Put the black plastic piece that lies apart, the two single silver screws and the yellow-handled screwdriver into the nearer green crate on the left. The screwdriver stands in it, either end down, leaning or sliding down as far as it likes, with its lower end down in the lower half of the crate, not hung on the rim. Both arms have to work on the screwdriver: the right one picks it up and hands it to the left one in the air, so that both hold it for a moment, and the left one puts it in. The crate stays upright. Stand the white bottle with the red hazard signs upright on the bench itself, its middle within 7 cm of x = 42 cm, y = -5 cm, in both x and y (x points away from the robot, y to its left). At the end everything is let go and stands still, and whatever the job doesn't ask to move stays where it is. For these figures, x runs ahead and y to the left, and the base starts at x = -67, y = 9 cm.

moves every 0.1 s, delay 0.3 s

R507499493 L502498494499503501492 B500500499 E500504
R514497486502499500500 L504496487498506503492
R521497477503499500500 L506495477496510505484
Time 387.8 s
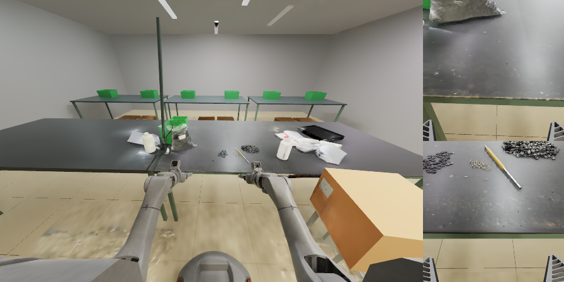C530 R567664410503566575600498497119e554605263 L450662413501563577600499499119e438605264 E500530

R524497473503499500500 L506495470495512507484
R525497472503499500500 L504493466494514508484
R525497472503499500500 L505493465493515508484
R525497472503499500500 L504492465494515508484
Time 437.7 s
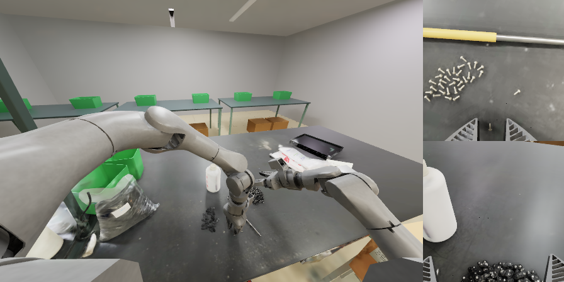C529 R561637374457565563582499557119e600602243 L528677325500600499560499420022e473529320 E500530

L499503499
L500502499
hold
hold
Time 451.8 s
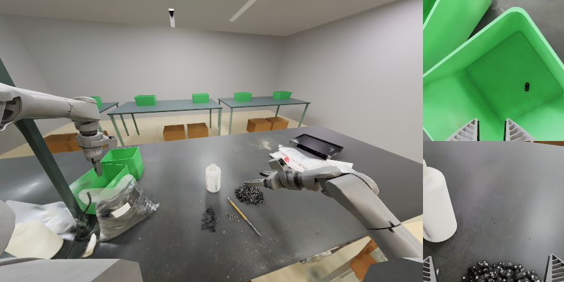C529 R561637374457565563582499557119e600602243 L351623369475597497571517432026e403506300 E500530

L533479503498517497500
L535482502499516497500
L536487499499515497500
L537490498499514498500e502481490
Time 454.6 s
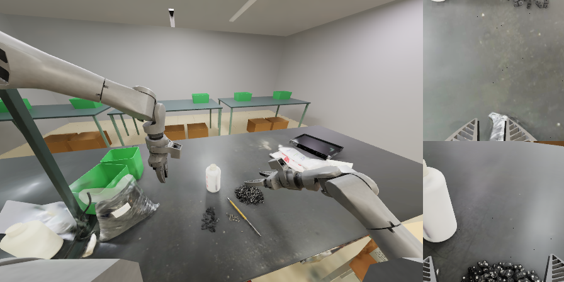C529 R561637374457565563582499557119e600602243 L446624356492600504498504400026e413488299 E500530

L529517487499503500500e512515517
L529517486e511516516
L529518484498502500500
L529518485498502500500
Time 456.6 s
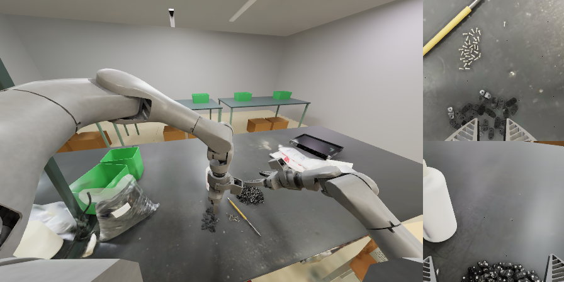C529 R561637374457565563582499557119e600602243 L511652335497600501484500401026e456510321 E500530

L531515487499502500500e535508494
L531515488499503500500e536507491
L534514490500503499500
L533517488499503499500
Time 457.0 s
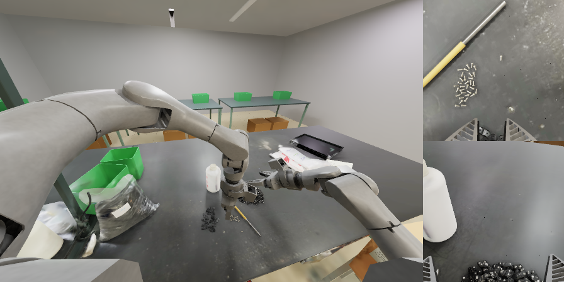C529 R561637374457565563582499557119e600602243 L524658330498600500481500402026e468515320 E500530

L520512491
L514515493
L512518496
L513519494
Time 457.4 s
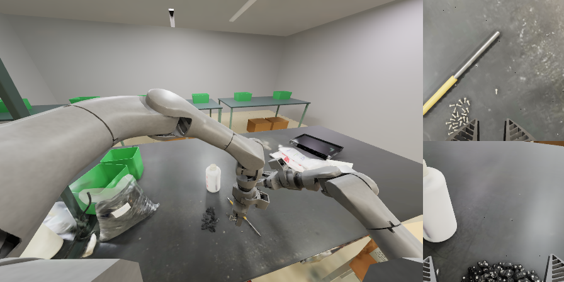C529 R561637374457565563582499557119e600602243 L535663327499600499478499403026e479520317 E500530

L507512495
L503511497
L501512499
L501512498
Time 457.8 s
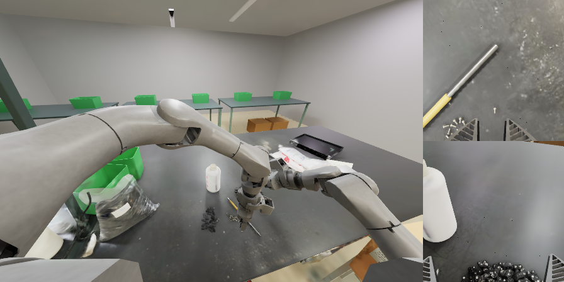C529 R561637374457565563582499557119e600602243 L539668326499600499478499403026e483524316 E500530

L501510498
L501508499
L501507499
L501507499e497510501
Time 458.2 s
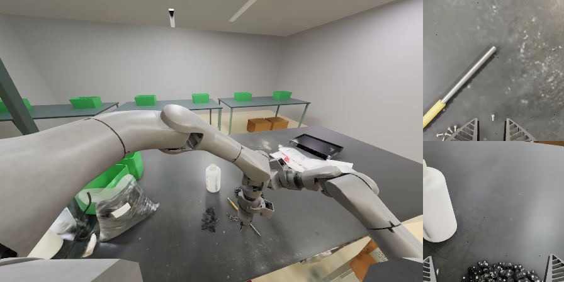C529 R561637374457565563582499557119e600602243 L540672326499600499478499403026e484527315 E500530

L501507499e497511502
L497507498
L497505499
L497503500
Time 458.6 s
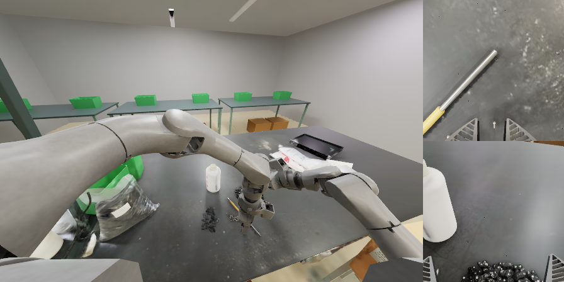C529 R561637374457565563582499557119e600602243 L541675326500600500477500403026e485530315 E500530

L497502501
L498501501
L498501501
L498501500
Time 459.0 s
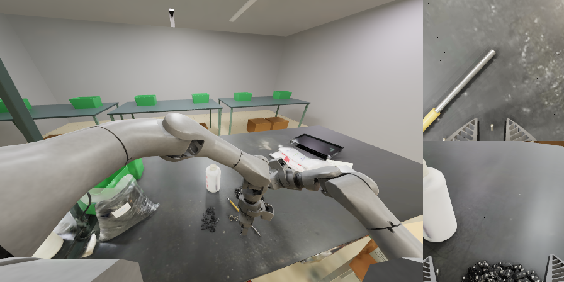C529 R561637374457565563582499557119e600602243 L541676325500600499478499403027e484531315 E500530

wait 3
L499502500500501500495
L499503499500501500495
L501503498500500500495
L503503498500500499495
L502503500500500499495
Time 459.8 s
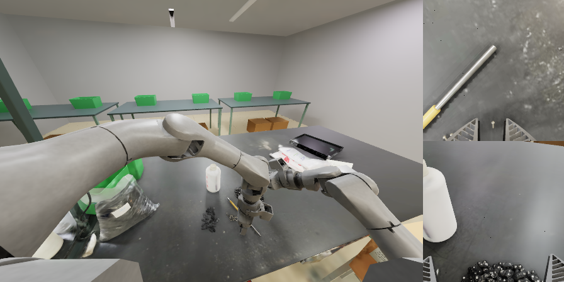C529 R561637374457565563582499557119e600602243 L539677326499600500477499403022e485532315 E500530

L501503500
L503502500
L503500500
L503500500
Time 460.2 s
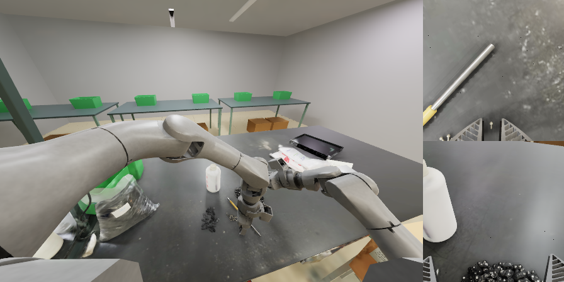C529 R561637374457565563582499557119e600602243 L539678325499600499477499403017e485533315 E500530

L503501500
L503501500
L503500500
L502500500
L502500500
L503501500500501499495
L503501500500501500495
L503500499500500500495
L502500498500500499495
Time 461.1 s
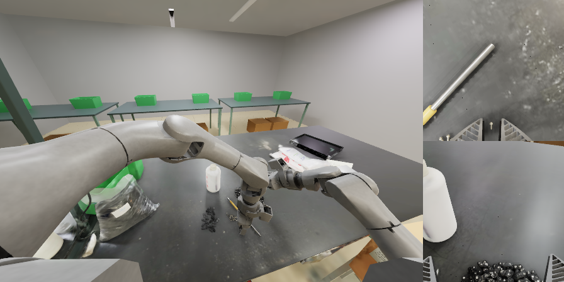C529 R561637374457565563582499557119e600602243 L539678326499600499477499403014e485533315 E500530

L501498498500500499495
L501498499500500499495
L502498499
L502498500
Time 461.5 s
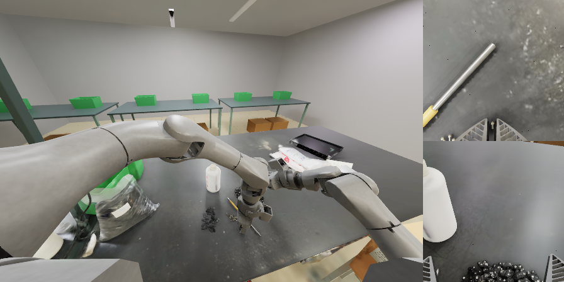C529 R561637374457565563582499557119e600602243 L539678325499600500477499403002e485533315 E500530

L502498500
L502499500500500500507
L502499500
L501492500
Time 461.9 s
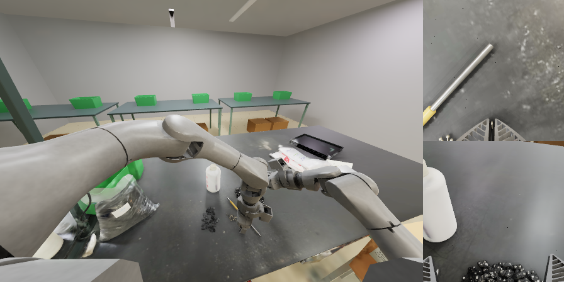C529 R561637374457565563582499557119e600602243 L540678325499600500476500403002e484532316 E500530

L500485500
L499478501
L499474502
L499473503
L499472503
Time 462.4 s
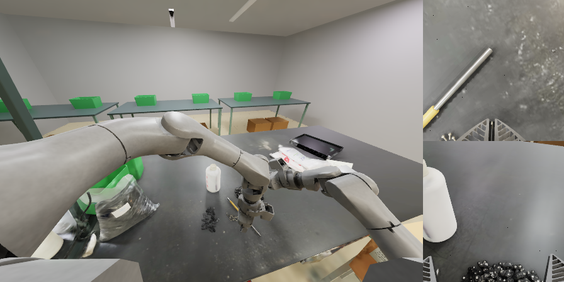C529 R561637374457565563582499557119e600602243 L540672324499600499477499403002e483529316 E500530

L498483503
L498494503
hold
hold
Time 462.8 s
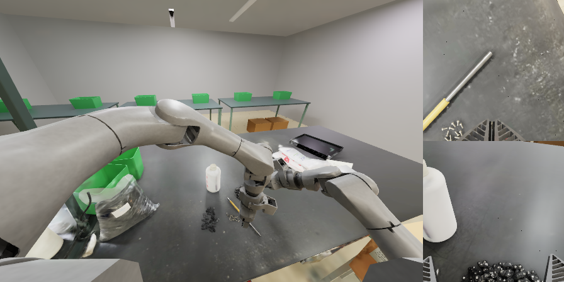C529 R561637374457565563582499557119e600602243 L540663325499600500477499403002e481523317 E500530

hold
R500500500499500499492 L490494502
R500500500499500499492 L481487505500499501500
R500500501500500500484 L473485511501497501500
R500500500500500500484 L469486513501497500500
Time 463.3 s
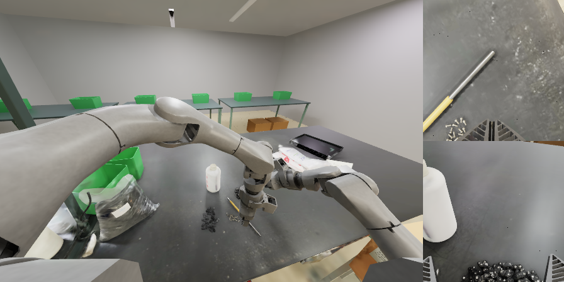C529 R561637374457565562582499557116e600602243 L539662325499600499476499403002e479521317 E500530

R500501500500501500484 L467486513501498500500e476477504
R500501499500501500484 L467486513501498501500e479474501
R500501499500500500484 L471484516501498500500
R500501499500500500484 L471485514501497500500
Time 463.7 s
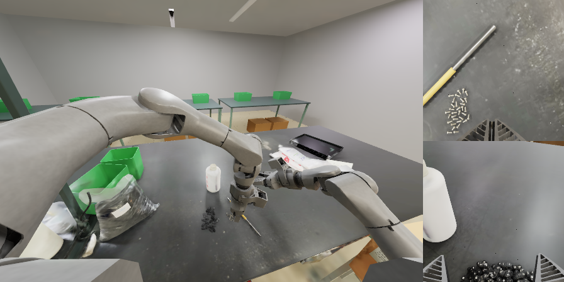C529 R561636374458565563582498557091e600602244 L526657328497600499480499402002e470515320 E500530

R500501500500500500484 L470486512
R501500500500500500484 L469487512501498500500
R501500500500500500484 L469486513501498500500
R500500500500500500484 L470486513501498500500e477479495
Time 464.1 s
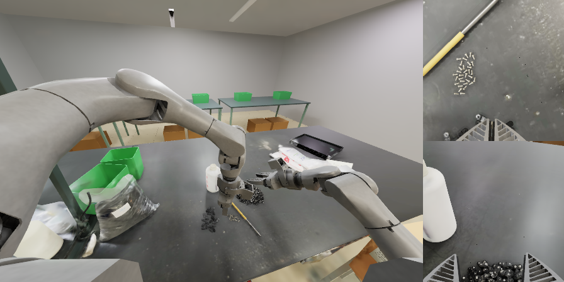C529 R561637374457565563582499557062e600602243 L514651333496600500483500402002e461507320 E500530

R500500501500500500484 L470486512501498500500e478479493
R501500501500500500487e505497500 L471485513501498500500
R500500500500500500494e506497500 L471485513
L471485512501498500500
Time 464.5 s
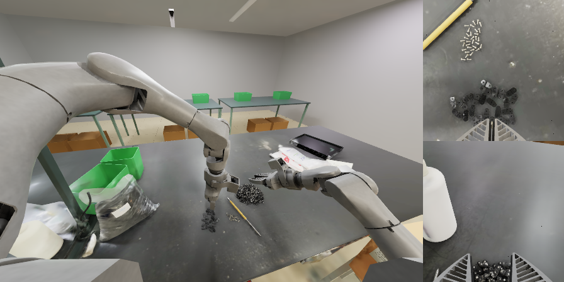C529 R561637374457565563582499557035e600602243 L500646337495600501485500401002e451501318 E500530

L471485512501497500500
L470486512
L470486512501498499500
L471485512501498499500
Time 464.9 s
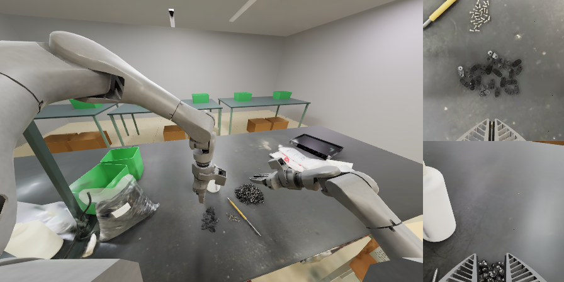C529 R561637374458565563582499557028e601602243 L487641341494600502489501401002e442495315 E500530

L471485512501498500500
L471485512501498500500
L472486512e475494488
L472486512501498500500e475495487
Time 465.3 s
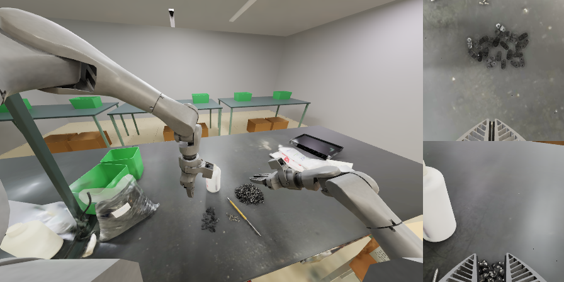C529 R561637374458565563582499557028e601602243 L474636345493600502492502400002e433490311 E500530

L470487510
L469486511500498500500
L471485512501498500500
Re505497500 L471485514502498500500
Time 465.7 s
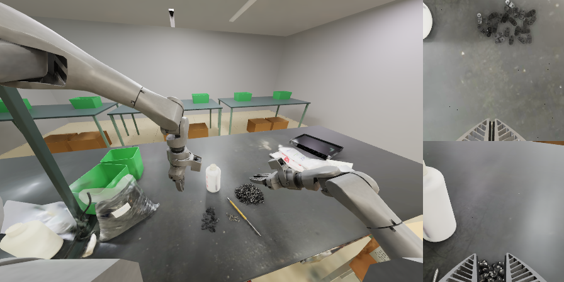C529 R561637374458565563582499557028e602601243 L461631349491600503494502400002e425487306 E500530

Re506497500 L471485514501498500500
R502501500 L471484514501498499500
L470484514501498500500e482498486
L470485514502498500500
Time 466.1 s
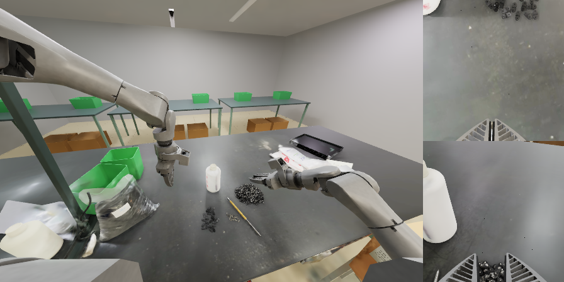C529 R561636374458565563582498557028e602601243 L448626353490599503497502400002e419484300 E500530

L470487512501497500500
L470486512
L470485514501498500500
L470485514
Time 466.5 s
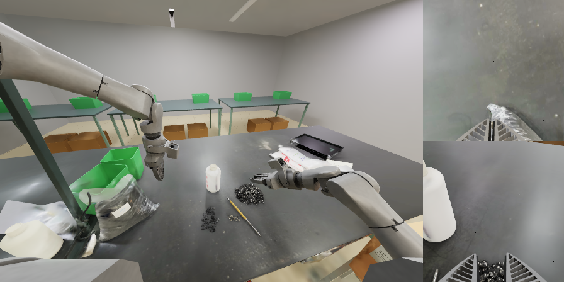C529 R561637374458565563582499557028e603601243 L435621357490599503501503400002e413483295 E500530

L469485513502498500500
L469485513
L468486513501498501500
L467487513501497501500
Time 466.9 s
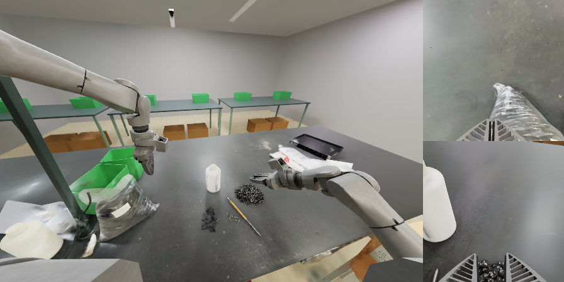C529 R561637374458565563582499557028e603601243 L423616361489599504503504400002e409482291 E500530

L467489511501496501500e490505494
L466490510501496501500e490507495
Re505497500 L466493509501495501500
Re506496500 L465495508501494501500
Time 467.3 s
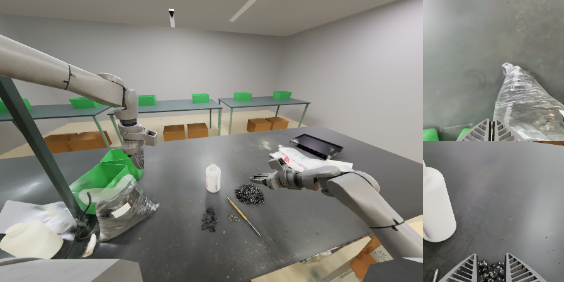C529 R561637374458565563582499557028e603600243 L409610365487599504508505400002e407483289 E500530

L465496508501493501500
L464497507501492502500
L463500505500491502500
L462502504500490502500
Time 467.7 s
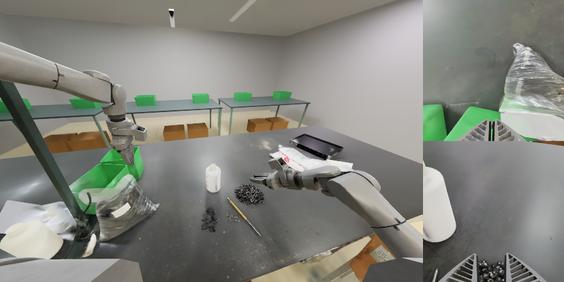C529 R561637374458565563582499557028e604600243 L396608369485599505516507402002e404485288 E500530

R499502497499500499500 L462505503500489502500
R498504494498500499500 L463507502500489503500
R495509484494500496500 L464508501501487503500
R493514476491500494500 L464508502501487503500e499514510
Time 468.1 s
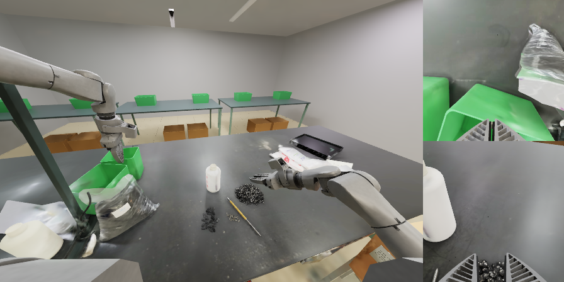C529 R561637374458566562582498557028e604600243 L381607371482598504529509405002e404487290 E500530

R492512476491500494500 L463510502501486502500
R493511477492501494500 L462514498500485502500
R495506484495501495500 L465518496501483502500
R496502491497500497500e507495507 L467521496502483503500
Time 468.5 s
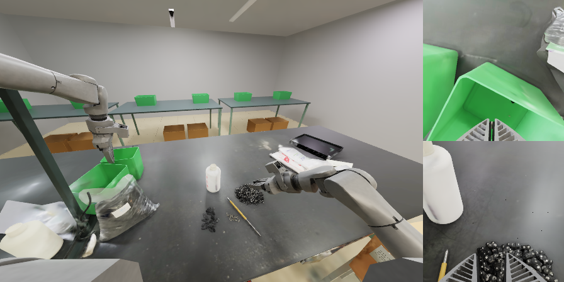C529 R559643365463575555582499557028e605600245 L367610372478598502545512412002e404492294 E500530

R496502493497500498500e518487508 L471526494502482503500
R502504493497500496500 L475530493502482502500
R504506491496501495500 L481534491503482501500
R501507489496501495500 L485536488503482501500
